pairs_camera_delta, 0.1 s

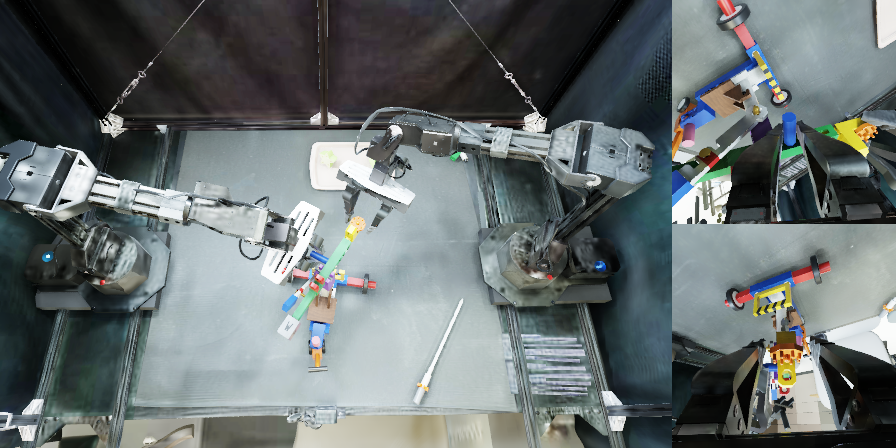R 47 0 856, -27 74 61, 85 48 -22, 39. L -36 64 832, 34 25 90, 48 -88 6, 12. Camera 974, 2 -41 -91

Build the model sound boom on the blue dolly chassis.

R: position x=+0 y=-3 z=-1 rotation rx=+0.0 ry=-0.2 rz=+0.3 grip=-1 | L: position x=+0 y=+0 z=+0 rotation rx=+0.0 ry=+0.1 rz=+0.1 grip=-12
